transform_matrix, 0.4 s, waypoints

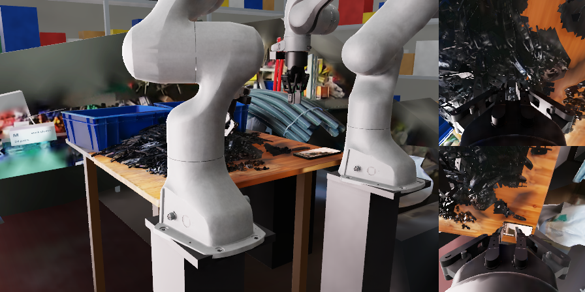R 322 -319 192, -1 1 -100, 16 -99 -1, 30. L 448 -92 57, 22 3 -97, -95 -20 -22, 19. Camera -635 662 337, 80 -56 -23, -57 -82 0
right matrix: 0.987 0.160 -0.006 0.322 0.160 -0.987 0.007 -0.319 -0.005 -0.007 -1.000 0.192; gripper: 0.030
left matrix: 0.199 -0.955 0.221 0.448 -0.980 -0.198 0.031 -0.092 0.014 -0.222 -0.975 0.057; gripper: 0.019

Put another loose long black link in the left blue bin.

right matrix: 0.987 0.160 -0.006 0.322 0.160 -0.987 0.006 -0.319 -0.005 -0.007 -1.000 0.192
left matrix: 0.201 -0.954 0.221 0.447 -0.979 -0.200 0.030 -0.091 0.016 -0.223 -0.975 0.068; gripper: 0.000
